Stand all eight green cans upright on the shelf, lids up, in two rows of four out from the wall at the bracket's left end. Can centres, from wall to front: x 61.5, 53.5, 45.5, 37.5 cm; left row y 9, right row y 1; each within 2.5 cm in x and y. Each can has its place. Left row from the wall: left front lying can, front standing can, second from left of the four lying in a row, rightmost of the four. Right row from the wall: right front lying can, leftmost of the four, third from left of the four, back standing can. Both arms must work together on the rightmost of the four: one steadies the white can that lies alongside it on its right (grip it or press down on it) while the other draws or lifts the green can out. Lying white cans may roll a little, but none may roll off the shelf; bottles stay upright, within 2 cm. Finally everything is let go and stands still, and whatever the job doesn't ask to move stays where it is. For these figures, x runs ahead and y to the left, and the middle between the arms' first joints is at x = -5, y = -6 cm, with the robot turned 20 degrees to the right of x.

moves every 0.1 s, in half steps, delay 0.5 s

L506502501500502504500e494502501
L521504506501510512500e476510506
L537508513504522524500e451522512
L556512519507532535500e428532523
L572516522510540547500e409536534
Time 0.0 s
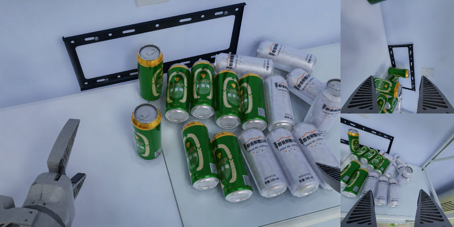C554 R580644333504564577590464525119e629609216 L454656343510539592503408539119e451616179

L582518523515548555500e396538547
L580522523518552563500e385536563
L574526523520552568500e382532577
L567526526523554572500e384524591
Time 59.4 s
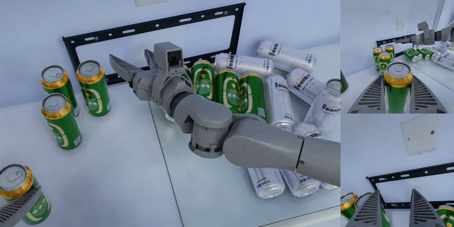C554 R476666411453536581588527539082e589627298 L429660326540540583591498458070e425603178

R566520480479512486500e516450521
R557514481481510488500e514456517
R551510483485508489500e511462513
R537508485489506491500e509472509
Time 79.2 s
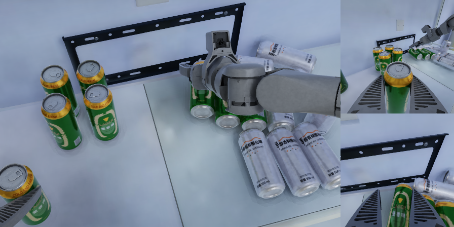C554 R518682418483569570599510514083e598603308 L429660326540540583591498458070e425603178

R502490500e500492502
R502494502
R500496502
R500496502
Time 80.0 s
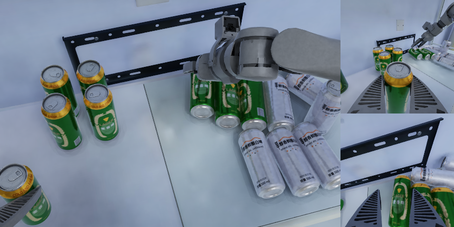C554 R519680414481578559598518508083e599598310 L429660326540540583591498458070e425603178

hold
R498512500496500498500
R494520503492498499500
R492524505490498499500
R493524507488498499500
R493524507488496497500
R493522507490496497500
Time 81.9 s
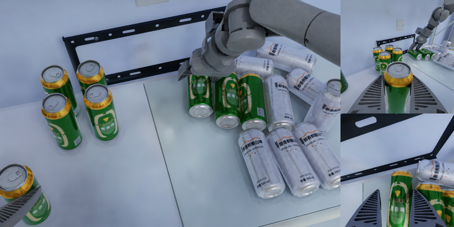C554 R515693418480590539598518508084e574598318 L429660326540540583591498458070e425603178

R498518496
R498514498
R500512496
R500510496
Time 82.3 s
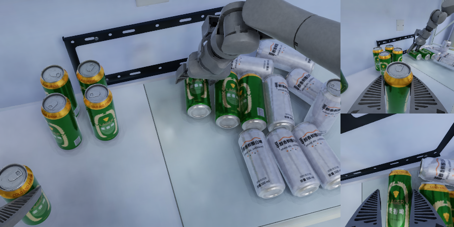C554 R514697418480590538598518508084e570600318 L429660326540540583591498458070e425603178

R502510496
R502508498
R502508496500500498492
R502504498500500498492
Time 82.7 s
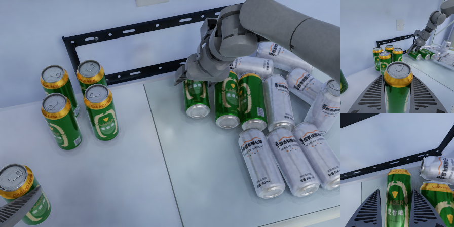C554 R513698418480590538598518508084e569601317 L429660326540540583591498458070e425603178

R500500500500500500484
R500496500500500500487
R500492500500500500484
R500488500500500500492
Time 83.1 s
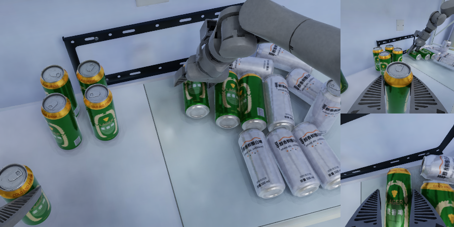C554 R513699417481590538598518508080e569601317 L429660326540540583591498458070e425603178

R501488490496500500492
R500490480494500501492
R498490474492498501490
R496490472492498501490
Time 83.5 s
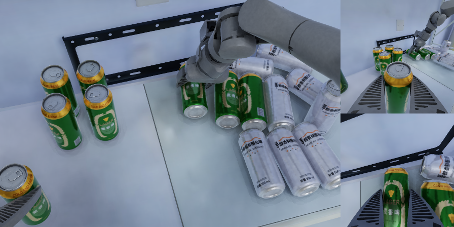C554 R513699417481591538598517509070e569601317 L429660326540540583591498458070e425603178

R496490472492498499490
R496490472492498499490
R496490472492498501490
R494490472492498501490
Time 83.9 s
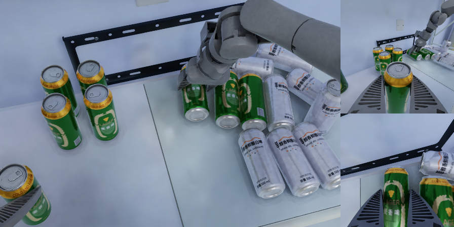C554 R514699413481592534598517509070e570601318 L429660326540540583591498458070e425603178

R497492472492500501490
R496492472492498501490
R496492472492498501490
R497490472492498501490
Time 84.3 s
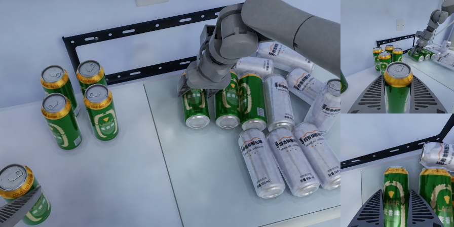C554 R513699407481594529598517509070e571600318 L429660326540540583591498458070e425603178

R497490472492498501490
R496490472492498501490
R496490472492498499490
R496492472492498499490
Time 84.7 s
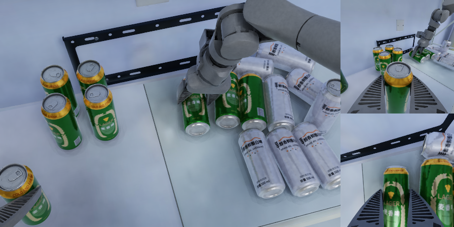C554 R513699401481595523598517509070e572599318 L429660326540540583591498458070e425603178

R494492472492498501490
R496490472492498501490
R496492472492498501490
R496492472492498501490
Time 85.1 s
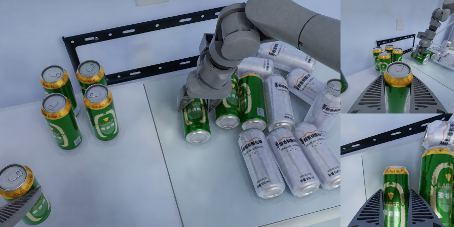C554 R514699395482597517598517509070e573599318 L429660326540540583591498458070e425603178

R496492472492498501490
R495492470492498501490e506484503
R495492470492498501490e506484503
R500500500500500500490
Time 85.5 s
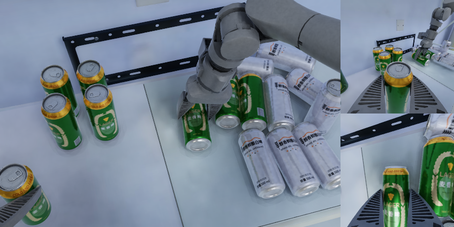C554 R514699390482598512598517509069e573599318 L429660326540540583591498458070e425603178

R500500500500500500490
hold
R502500518
R502500518
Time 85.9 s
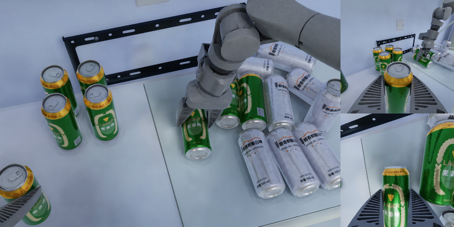C554 R513700384482598506598518508069e573598318 L429660326540540583591498458070e425603178

R499500506
R496500496
R498500496
hold
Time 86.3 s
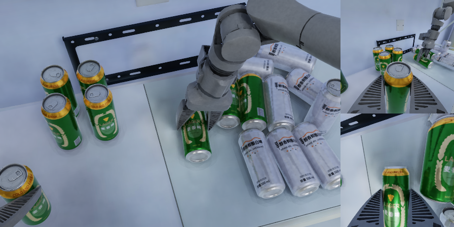C554 R513699384482598506598518508069e573598318 L429660326540540583591498458070e425603178

R498500496
R498492496
R498486496
R497486492
R495486490498500500490
R493488489
R495488488498498500490
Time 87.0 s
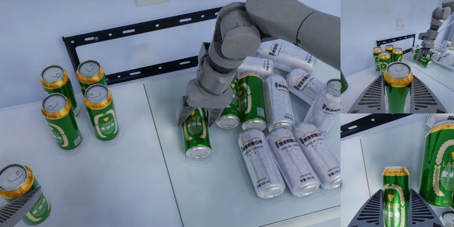C554 R513700385482598506598517508069e572598318 L429660326540540583591498458070e425603178

R496476496
R498466502
R497460506512500503490
R495458507524500504490
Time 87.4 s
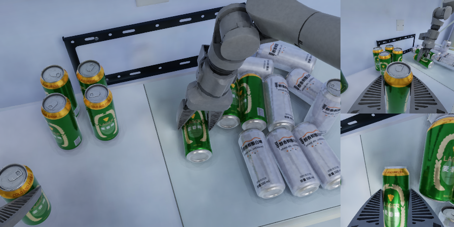C554 R513699382483598504598517509069e574597318 L429660326540540583591498458070e425603178

R501456512531502505490e603448483
R503454514533502505490e587448480
R504448520532502503490
R499450514532502503490
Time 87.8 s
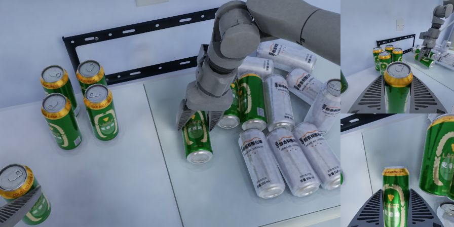C554 R513696380483598505598517510069e579595317 L429660326540540583591498458070e425603178

R505460510530502503490
R503460508531502505490e548478476
R505472508518502502490e525478488
R497474512508502501490
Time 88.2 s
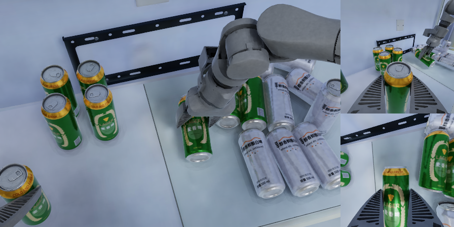C554 R512689381480595526598517514069e595589314 L429660326540540583591498458070e425603178

R497482516
R497486512
R497486510
R497486510
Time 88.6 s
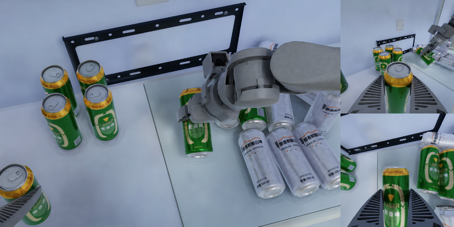C554 R513685380479589541597516516069e604587310 L429660326540540583591498458070e425603178

R497490508
R498494504
R500496502
hold
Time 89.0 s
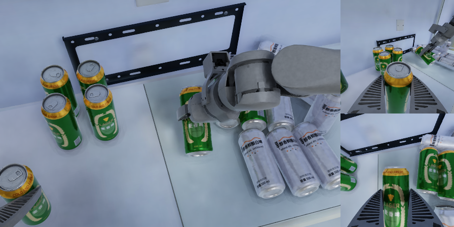C554 R513684381479588542598516516069e604586309 L429660326540540583591498458070e425603178

hold
hold
hold
R501500506502500500490e500500500
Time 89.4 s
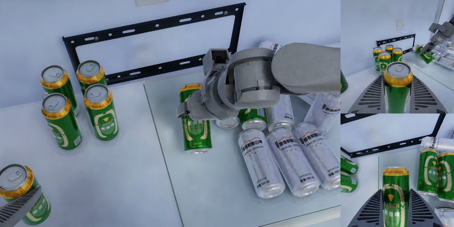C554 R513683382479588543598516516069e604585310 L429660326540540583591498458070e425603178

R500502520508498499490e500500500
R501504538516498499490e498502500
R498504550524498498490e496502502
R489494561532496501490e494502503
R473482561538490503490e494502503
R459468556543484504490e492502505
R437454542543478508490e492500505
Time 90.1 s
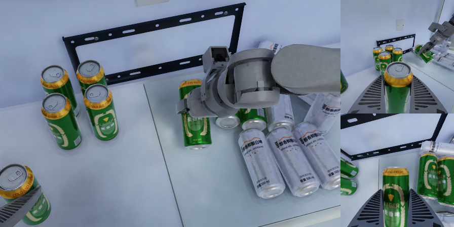C554 R513683387479585548597514517069e604585310 L429660326540540583591498458070e425603178

R418440521543474514490e492500505
R401428493544468518490e492500505
R390422460542460520490e492498505
R385420428536456521490e492496505
